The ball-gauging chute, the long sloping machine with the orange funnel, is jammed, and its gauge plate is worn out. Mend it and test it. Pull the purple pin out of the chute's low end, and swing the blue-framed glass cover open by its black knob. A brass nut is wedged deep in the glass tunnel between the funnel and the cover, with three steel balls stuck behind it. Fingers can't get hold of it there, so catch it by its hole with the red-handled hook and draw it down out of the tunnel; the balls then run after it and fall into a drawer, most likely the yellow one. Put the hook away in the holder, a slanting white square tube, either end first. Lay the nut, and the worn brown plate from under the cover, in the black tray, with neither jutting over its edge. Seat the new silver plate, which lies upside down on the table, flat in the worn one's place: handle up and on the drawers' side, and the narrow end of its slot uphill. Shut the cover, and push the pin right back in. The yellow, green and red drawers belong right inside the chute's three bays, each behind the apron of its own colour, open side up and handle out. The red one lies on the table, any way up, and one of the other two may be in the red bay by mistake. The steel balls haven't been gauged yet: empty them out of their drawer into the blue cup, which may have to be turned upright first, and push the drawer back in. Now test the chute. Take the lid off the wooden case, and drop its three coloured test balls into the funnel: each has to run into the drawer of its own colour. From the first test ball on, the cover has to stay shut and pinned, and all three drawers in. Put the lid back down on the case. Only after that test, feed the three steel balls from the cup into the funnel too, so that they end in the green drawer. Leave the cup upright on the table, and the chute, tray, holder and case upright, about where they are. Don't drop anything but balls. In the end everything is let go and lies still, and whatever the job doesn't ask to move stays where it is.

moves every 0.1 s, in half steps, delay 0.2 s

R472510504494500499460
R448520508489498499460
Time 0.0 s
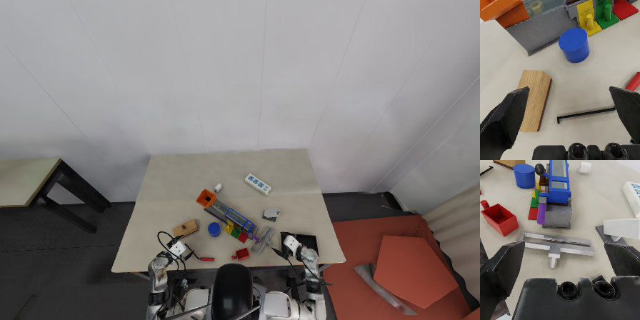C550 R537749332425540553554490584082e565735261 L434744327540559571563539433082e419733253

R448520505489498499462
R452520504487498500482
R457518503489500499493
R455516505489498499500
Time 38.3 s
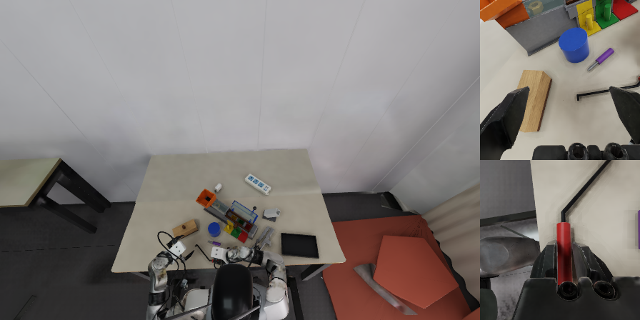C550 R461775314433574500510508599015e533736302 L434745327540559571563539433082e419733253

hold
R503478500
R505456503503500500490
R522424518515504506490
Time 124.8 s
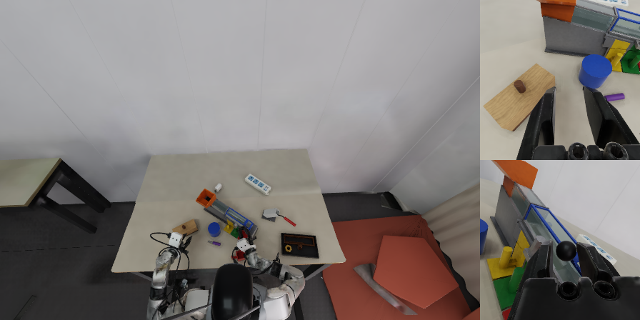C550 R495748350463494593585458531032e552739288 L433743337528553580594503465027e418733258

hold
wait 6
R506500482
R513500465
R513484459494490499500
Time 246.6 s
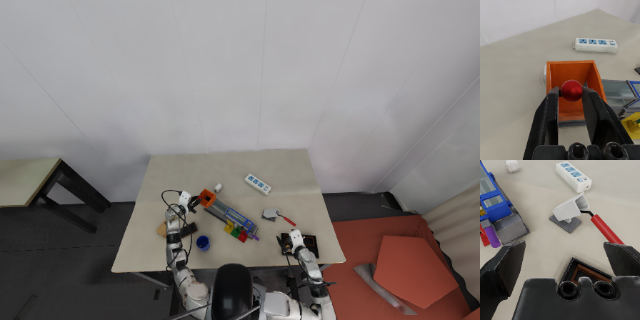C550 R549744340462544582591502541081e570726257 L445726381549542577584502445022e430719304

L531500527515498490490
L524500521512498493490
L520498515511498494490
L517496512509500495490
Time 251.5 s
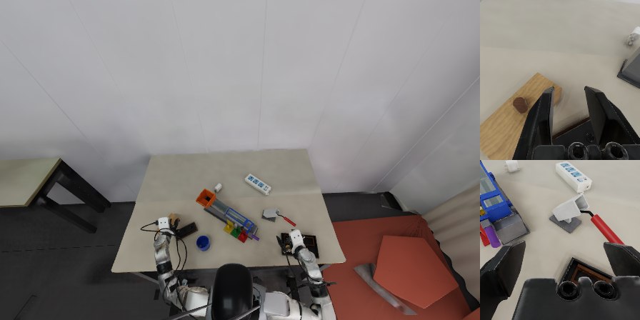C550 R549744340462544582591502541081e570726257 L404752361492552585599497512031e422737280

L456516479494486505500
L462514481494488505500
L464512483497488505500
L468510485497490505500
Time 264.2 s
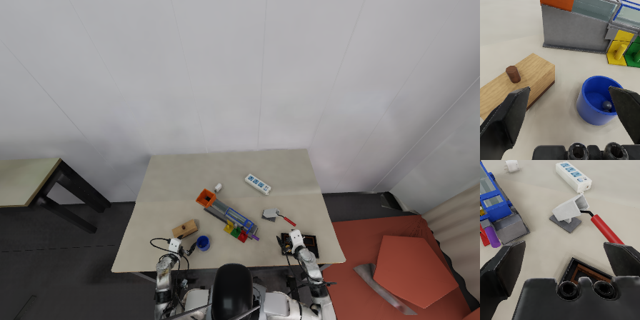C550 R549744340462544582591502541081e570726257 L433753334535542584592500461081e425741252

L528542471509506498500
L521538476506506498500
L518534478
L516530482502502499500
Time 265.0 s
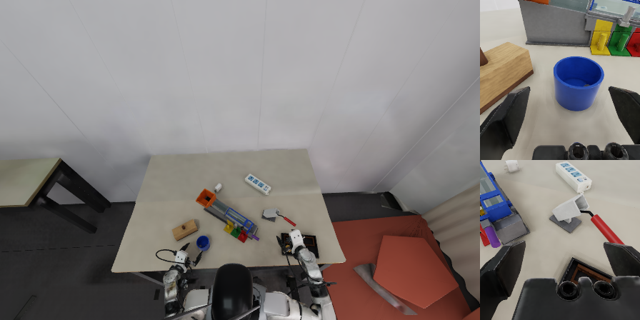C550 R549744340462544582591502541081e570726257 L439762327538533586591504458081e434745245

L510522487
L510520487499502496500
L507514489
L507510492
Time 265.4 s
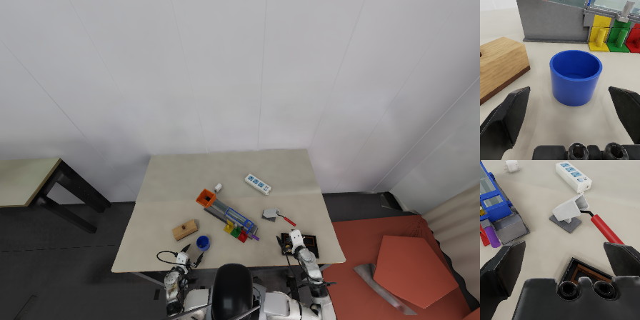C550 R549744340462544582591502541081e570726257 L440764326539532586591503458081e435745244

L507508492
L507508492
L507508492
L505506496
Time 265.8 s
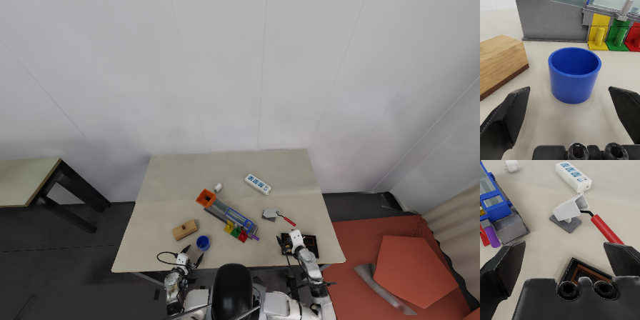C550 R549744340462544582591502541081e570726257 L440765326539531586591503458081e436746244

L503504498
hold
hold
hold
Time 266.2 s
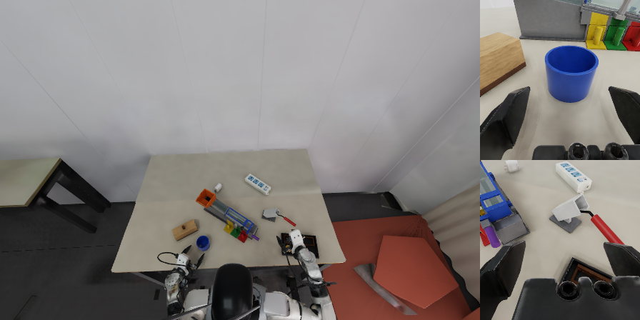C550 R549744340462544582591502541081e570726257 L441765325540532586590502457081e436746244

hold
L511506517
L518512529
L517512528
L516514523
L514512522
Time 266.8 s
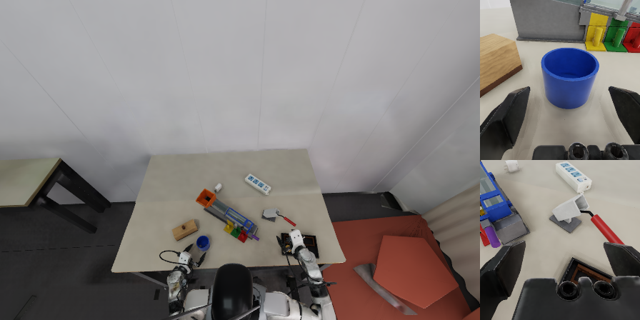C550 R549744340462544582591502541081e570726257 L443766329541531586590502457081e436747246

L514512524
L511510517
L508508514
L508506514
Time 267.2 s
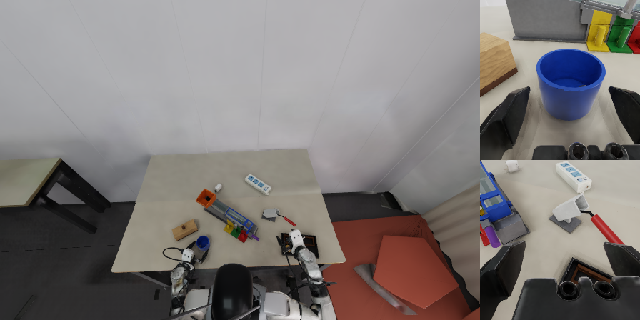C550 R549744340462544582591502541081e570726257 L445768332541532586590502457081e437749249

L508504517
L508504514
L507504512
L507504512
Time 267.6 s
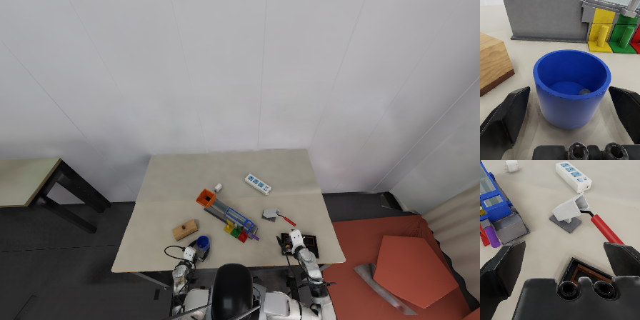C550 R549744340462544582591502541081e570726257 L447769334541532586590502457081e437749251

L505502509
L502500506
hold
L502498503
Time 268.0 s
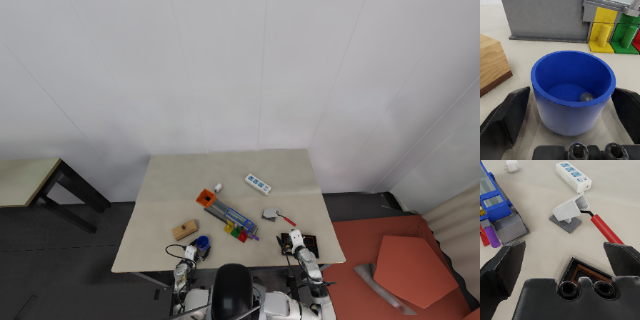C550 R549744340462544582591502541081e570726257 L447770335541532586590501457081e437750252

hold
L502498503
L502498503
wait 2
L500500500501498502460
L500500500501500502460
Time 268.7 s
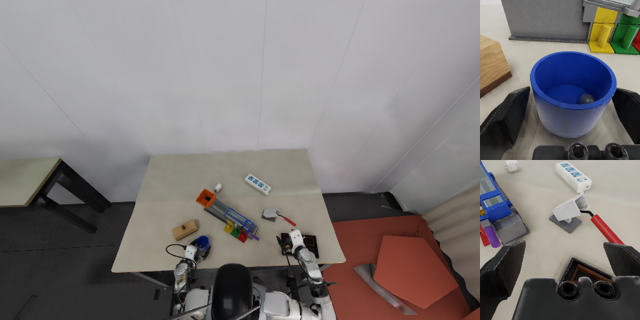C550 R549744340462544582591502541081e570726257 L447769336541532586590501457081e437750253

L500498500500500500460
L500500500500500500460
L500500500500500500460
L500500500500500500460
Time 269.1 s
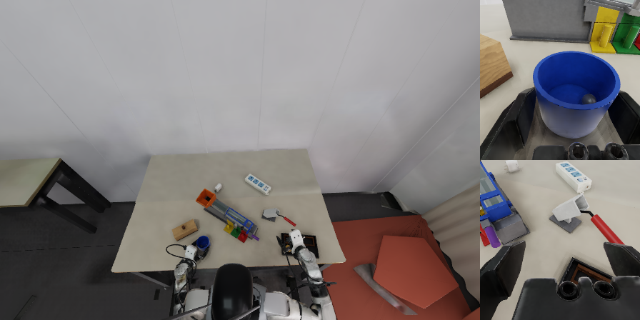C550 R549744340462544582591502541081e570726257 L447770336540532586590502457066e437750253

hold
hold
hold
hold
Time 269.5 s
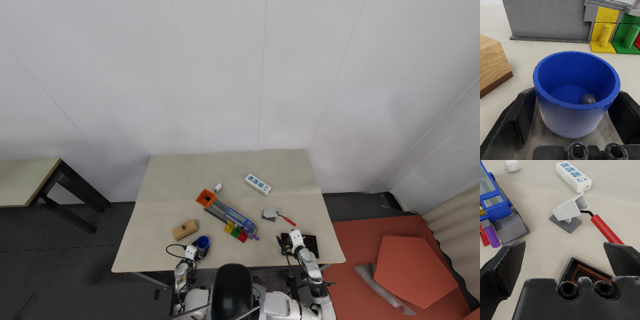C550 R549744340462544582591502541081e570726257 L447770336540532586590502457066e437750253

hold
hold
hold
hold
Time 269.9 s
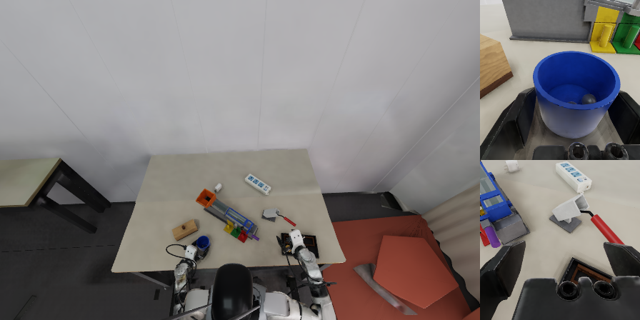C550 R549744340462544582591502541081e570726257 L447770336540532586590502457066e437750253

hold
L498478501
L497456505500500503490
L491422517503498510490
L485402530505496519490
L480390539505496526490
L477386546505496529490
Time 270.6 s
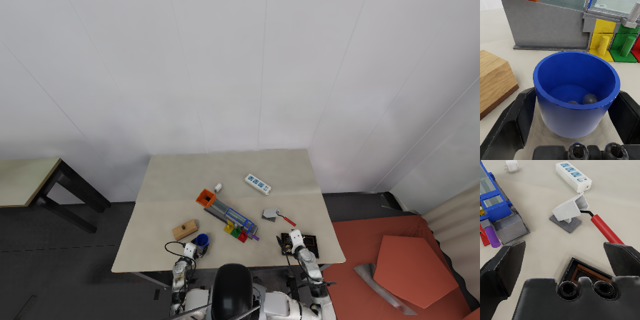C550 R549744340462544582591502541081e570726257 L446760338538534586590507457066e432747255

L473388549502494532490
L470392552500492533490
L468400556497492535490
L466406560497492538490
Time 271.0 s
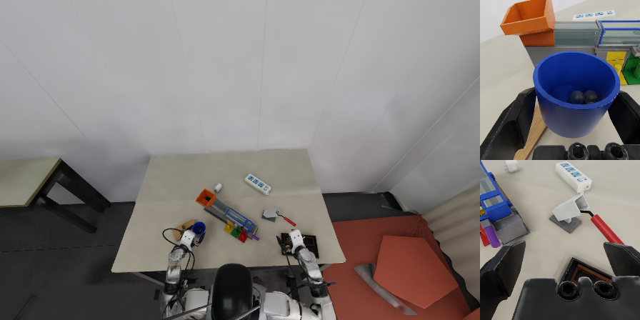C550 R549744340462544582591502541081e570726257 L444740347531539587586527457066e423739267

L465420563494492538490
L465434563492492539490
L469450565490494539490
L469460567489494541490
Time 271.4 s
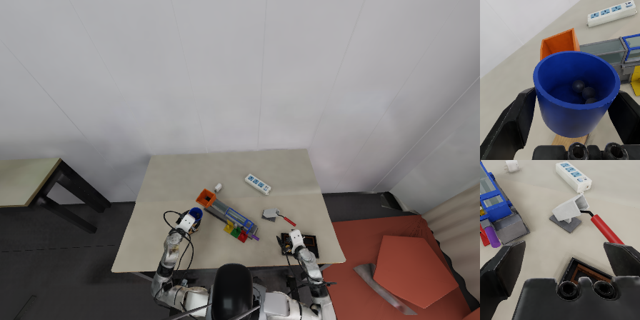C550 R549744340462544582591502541081e570726257 L441723358521545587577547457066e417724282

L470480569491494543490
L470490569492494545490
L473506569493494546490
L478510569497494545490
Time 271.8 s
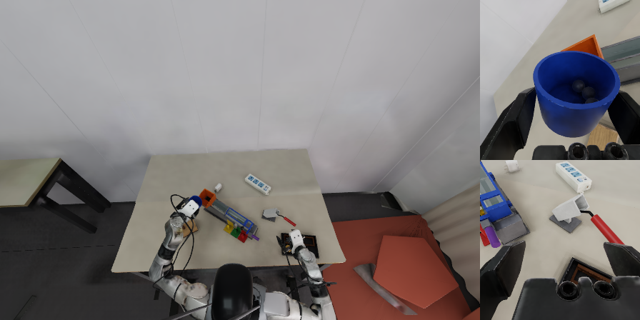C550 R549744340462544582591502541081e570726257 L439717369510553584563562453066e419711293

L479506547500494533490
L481502540503494526490
L484498535506494523490
L493496536507496522490
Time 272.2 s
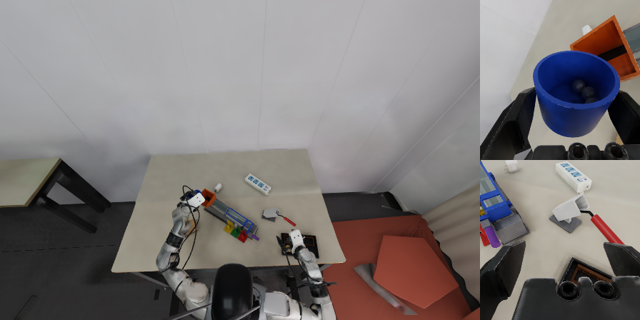C550 R549744340462544582591502541081e570726257 L437722378498558582549572451066e424708300

L488492533508496519490
L490484526508496514490
L490482523509496511490
L493480521510496510490
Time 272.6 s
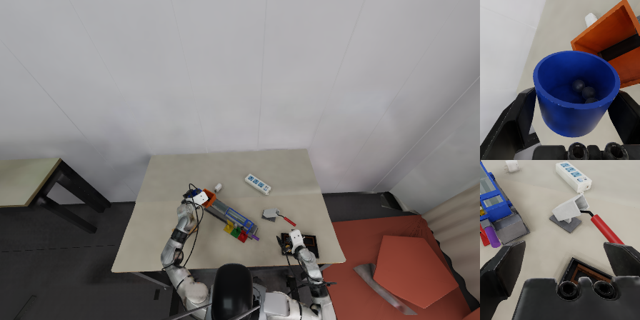C550 R549744340462544582591502541081e570726257 L437726382492558581541576450066e428708303

L494480522510496510490
L493480521510496510490
L495484519507498509490
L497482515508498507490
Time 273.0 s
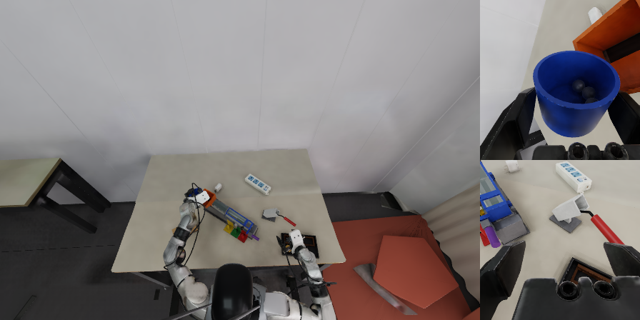C550 R549744340462544582591502541081e570726257 L437727385488556582537579451066e429709305

L497480510507498502490
L498480507506498501490
L498480507
L498480507
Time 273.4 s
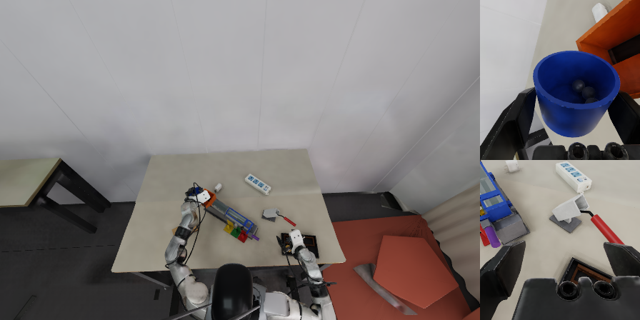C550 R549744340462544582591502541081e570726257 L437727386487555582535581452066e430709306

L499480506
L498480504
L497482502
L497486502
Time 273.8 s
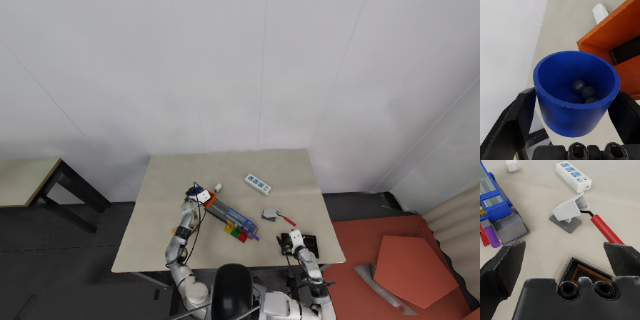C550 R549744340462544582591502541081e570726257 L437727386486555583535581452066e431709306

L497492502
L497496500
hold
hold
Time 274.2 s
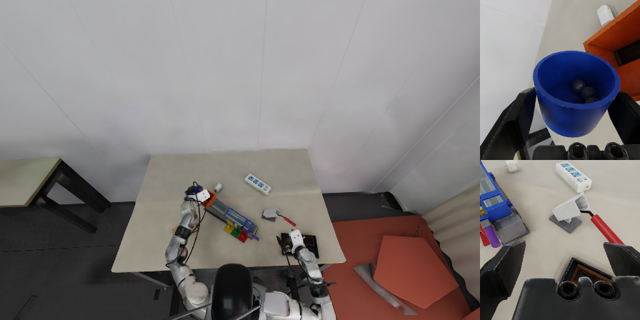C550 R549744340462544582591502541081e570726257 L436725387486553583535581454066e431708306

hold
hold
L500502500500500516490
L500502497499500528490
L503502498499498544490
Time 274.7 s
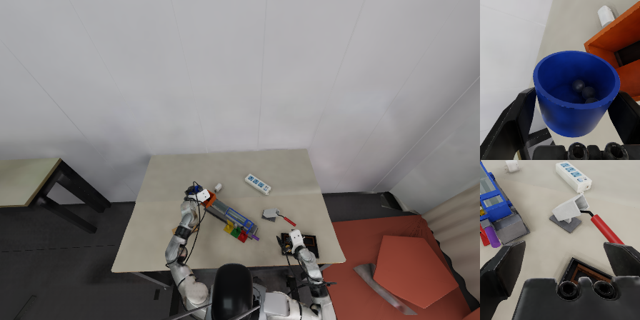C550 R549744340462544582591502541081e570726257 L437725387485553584534582454066e431708306

L509500498499500547490
L507500499499500547490
L507500499497500545490
L506502501500500538490
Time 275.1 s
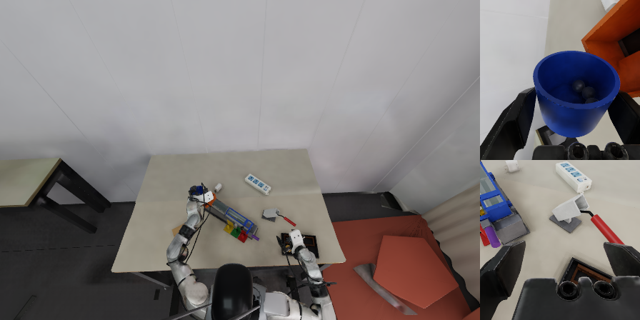C550 R549744340462544582591502541081e570726257 L437724386473548584512588454066e433707307

L504500502500498533490
L503500500499498528490
L506496501498498527490
L502494499500498526490
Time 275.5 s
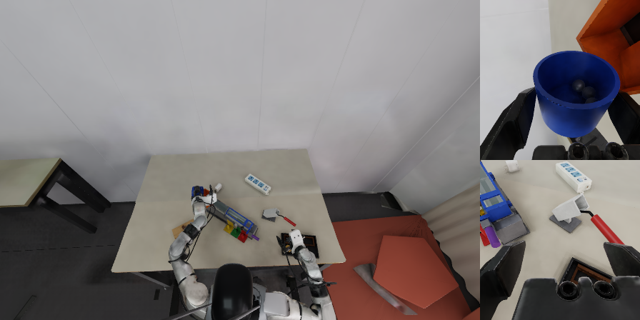C550 R549744340462544582591502541081e570726257 L439725386465542584494588453066e435707308

L503494500500500526490
L500494500501498527490
L506494501501500527490
L504496502500498523490
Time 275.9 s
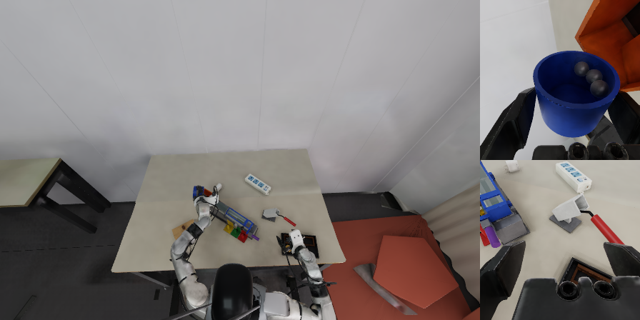C550 R549744340462544582591502541081e570726257 L439724386459537583481586452066e437706310

L501496502499498518490
L498498501499498511490
L494498499501498507490
L496498501
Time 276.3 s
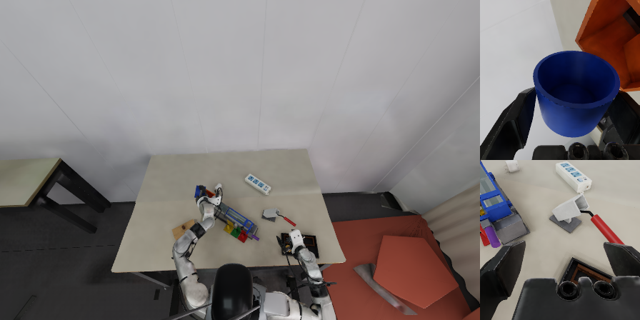C550 R549744340462544582591502541081e570726257 L440724386456533584472583452066e438706310

L497498500
L496498501
hold
hold
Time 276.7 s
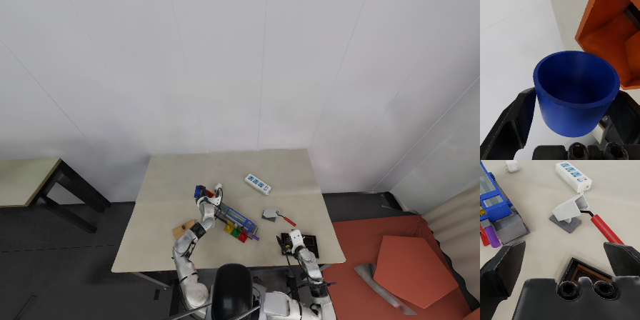C550 R549744340462544582591502541081e570726257 L440723386455532583471583452066e438706310

hold
hold
hold
hold
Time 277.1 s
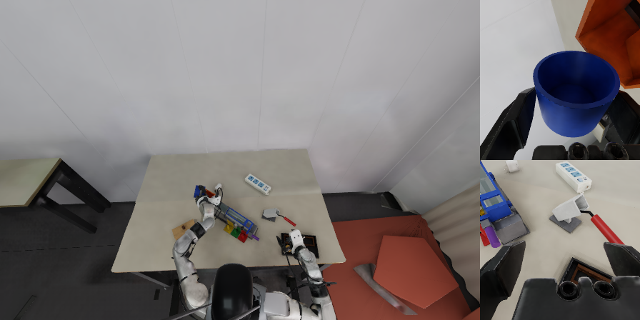C550 R549744340462544582591502541081e570726257 L440723387455532583471583453066e438706310

hold
hold
hold
hold
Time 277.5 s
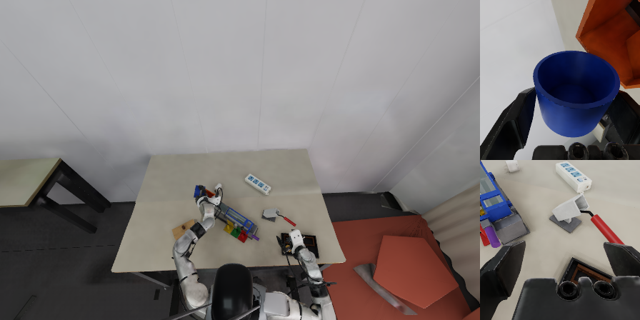C550 R549744340462544582591502541081e570726257 L440723387455532583471583453066e438706310

hold
hold
hold
hold
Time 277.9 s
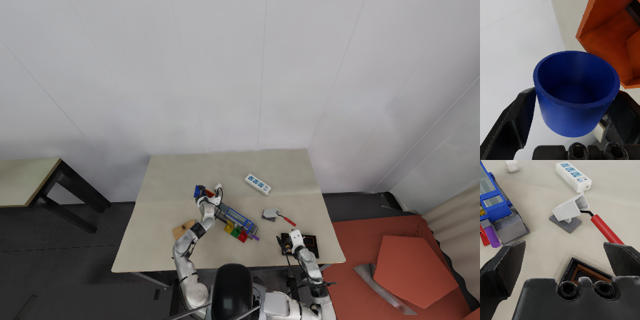C550 R549744340462544582591502541081e570726257 L440723387455532583471583453066e438706310

L501492494499500493490
L501482489502500486490
L504488476501500472490
L508500468501500459490
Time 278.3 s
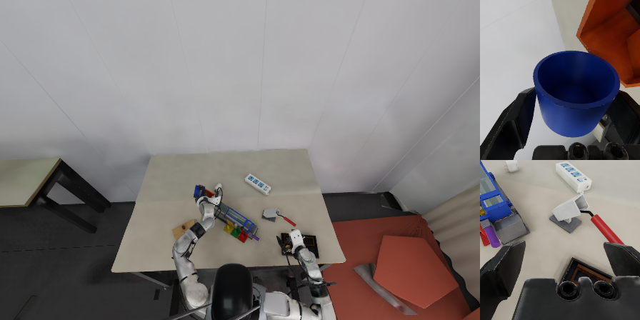C550 R549744340462544582591502541081e570726257 L439722386455533583473584453066e437705310

L510510461500500452490
L512514460500502449490
L515510460502502448490
L513506462503502449490
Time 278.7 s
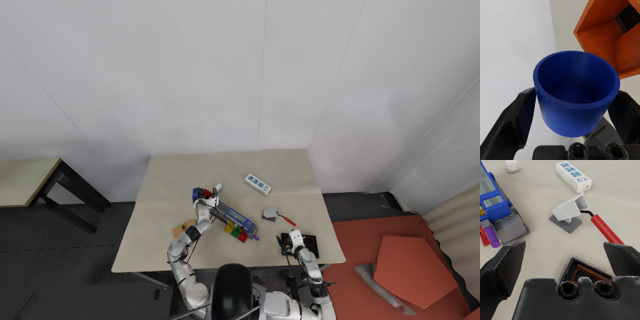C550 R549744340462544582591502541081e570726257 L440723380463543583494588452066e432706307

L515504460503502449490
L513506462503502449490
L513506462505502448490
L513504462506500449490
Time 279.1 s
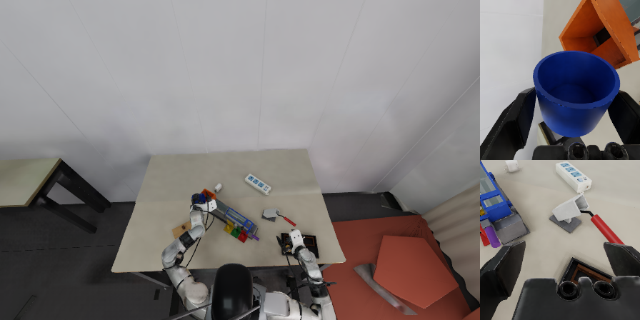C550 R549744340462544582591502541081e570726257 L442726373477551583520586453066e427710302

L512504460506500449490
L512504460506502449490
L510510461506502449490
L512510463507502451490
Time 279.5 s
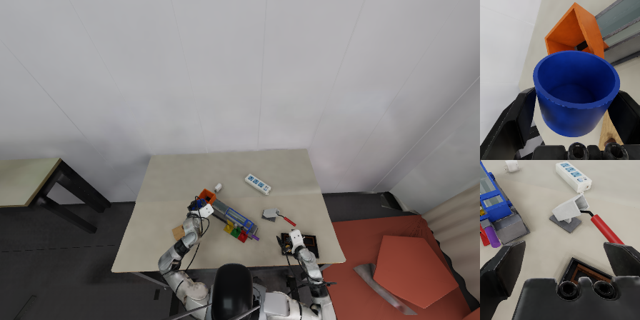C550 R549744340462544582591502541081e570726257 L443729366491556583545576454066e423718297

L510514461507500451490
L508516461507500451490
L508524461507500451490
L506528462507502454490
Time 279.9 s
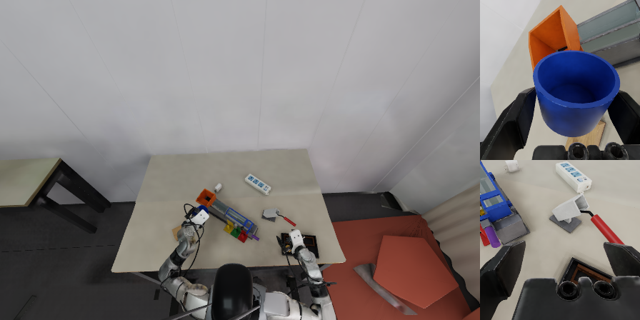C550 R549744340462544582591502541081e570726257 L445735359507555583566559455066e422729289

L508534461508502455490
L508540461508502455490
L509548460508502455490
L510554461509502457490
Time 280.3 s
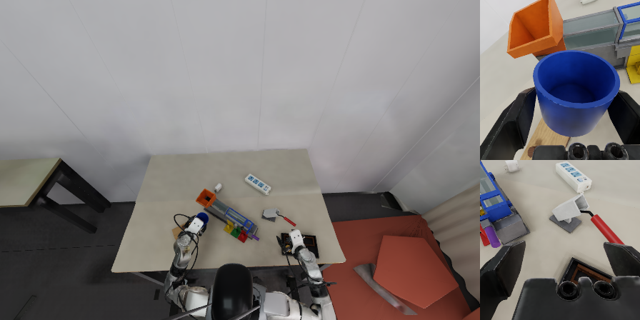C550 R549744340462544582591502541081e570726257 L446743353521550584582538457066e427741279

L507534474506504472490
L509536475506504475490
L511548471506506472490
L514556469504504469490
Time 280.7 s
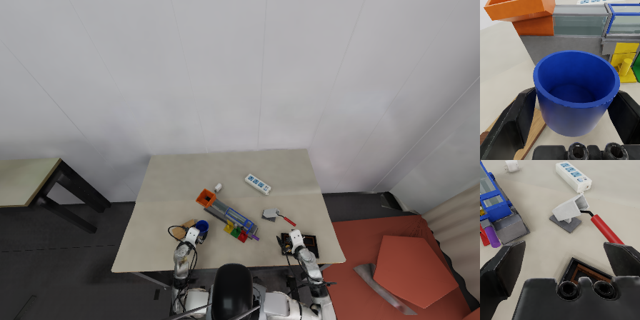C550 R549744340462544582591502541081e570726257 L446750349529542586589522459066e434749267

L511544476504506476490
L512536480505506481490
L511538479502506483490
L512532480503504485490
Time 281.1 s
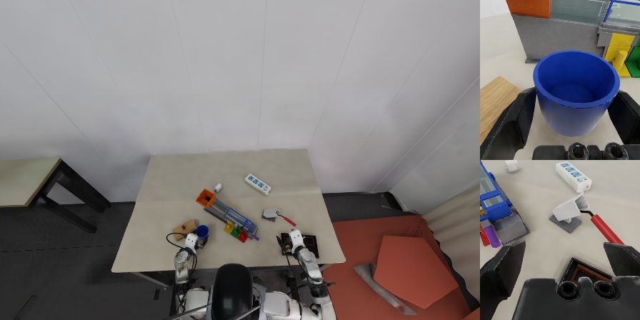C550 R549744340462544582591502541081e570726257 L447760345535536586591508460066e438752262

L510518484503504490490
L510514487502504493490
L510512490502504496490
L511516489502504496490
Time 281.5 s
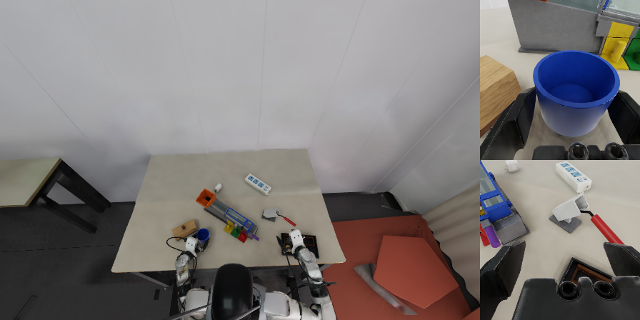C550 R549744340462544582591502541081e570726257 L447765344537534587592503460066e441753260

L511514489502504496490
L511514489
L513512490
L513510490
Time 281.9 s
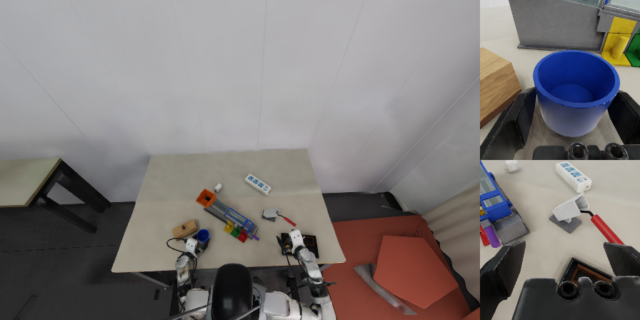C550 R549744340462544582591502541081e570726257 L447768343537533587592502460066e441753260

L513506490
L511502491
L511500491
L511498491
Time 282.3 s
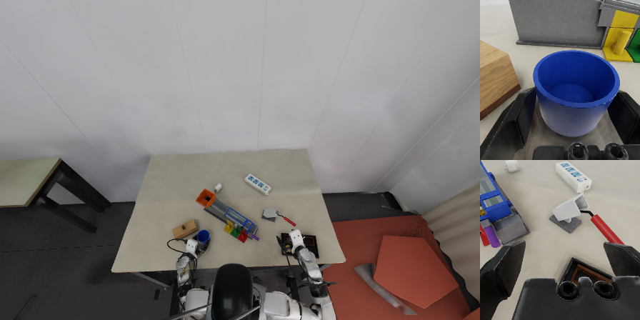C550 R549744340462544582591502541081e570726257 L447769343537533587592502460066e442753260

L511496491
L512496493500506497516
L509496493500504497516
L506498495500502497514
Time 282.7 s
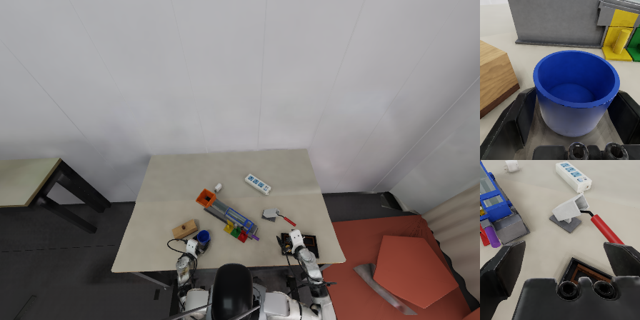C550 R549744340462544582591502541081e570726257 L447770343538533587591502459067e442753260

L503500498
hold
hold
hold
